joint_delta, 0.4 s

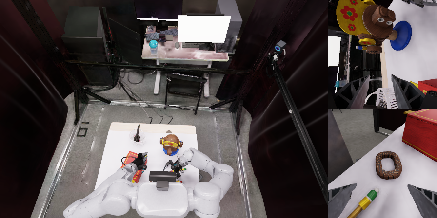R joints -52 -56 5 -68 16 -23 58, 222 -15 85, -43 68 -59, 84 54 0, 78. L joints -59 34 111 -120 45 7 -2, 335 140 209, 75 -47 -46, -49 8 -87, 32. Camera -105 -16 1518, 54 3 -84, 4 -100 -1

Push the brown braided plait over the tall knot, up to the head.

R510460468513501508487501 L500500500500500500500501
